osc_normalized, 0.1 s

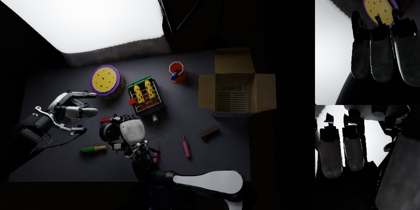R 378 86 139, 9 100 1, -99 9 -13, 71, tips 37 120 70, 41 23 77, 22 73 5, 37 71 -9, 48 71 -25. L 470 122 233, 53 -85 -3, 66 43 -62, 93, tips 39 -133 72, 39 -12 78, 22 -72 11, 34 -72 -3, 47 -70 -18. Camera 312 -245 867, 22 19 -96, 0 -98 -20

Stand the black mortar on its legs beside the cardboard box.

[0.030, -0.020, 0.049, 0.112, 0.002, 0.007, 0.41, 0.000, 0.000, 0.000, 0.000, 0.000, 0.000, 0.000, 0.000, 0.000, 0.000, 0.000, 0.000, 0.000, 0.000, 0.000, 0.012, -0.050, 0.018, -0.101, 0.039, 0.049, -1.00, 0.000, 0.000, 0.000, 0.000, 0.000, 0.000, 0.000, 0.000, 0.000, 0.000, 0.000, 0.000, 0.000, 0.000, 0.000]
